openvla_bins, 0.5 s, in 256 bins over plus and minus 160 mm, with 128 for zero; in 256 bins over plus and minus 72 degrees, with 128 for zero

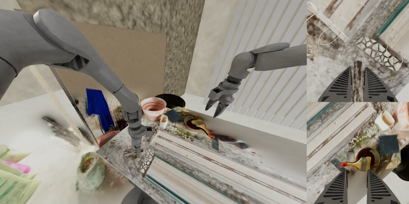R 392 71 601, -1 74 68, -34 -64 69, 60. L -99 336 621, 0 84 54, 20 53 -82, 39. Base. Camera 638, 1 -84 -54

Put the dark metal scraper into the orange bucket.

128 128 128 128 128 128 127 127 130 129 128 128 128 83 128 128 128
